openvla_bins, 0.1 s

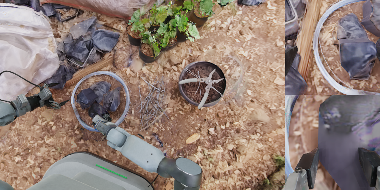R -252 138 1180, -46 -21 86, 57 -82 10, 49. L -402 -18 1039, 61 -33 72, 56 82 -10, 101. Camera 1190, 0 -12 -99

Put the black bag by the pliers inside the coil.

128 128 129 128 128 128 18 126 127 127 128 128 128 255
